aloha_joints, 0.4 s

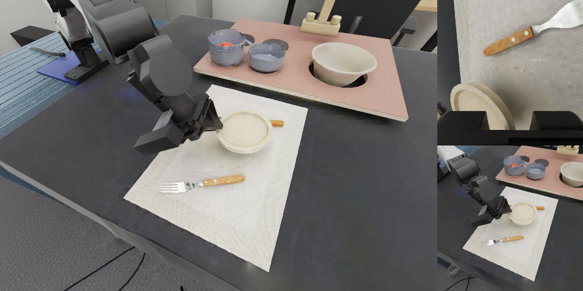R joints -22 146 130 -44 -19 63, 576 -136 61, 56 12 -82, -81 -13 -57, 12. Camera 702 -397 373, -25 54 -81, 91 41 -2
[-0.390, 2.553, 2.275, -0.771, -0.334, 1.105, 0.16]

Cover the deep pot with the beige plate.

[-0.390, 2.535, 2.265, -0.762, -0.338, 1.108, 0.00]
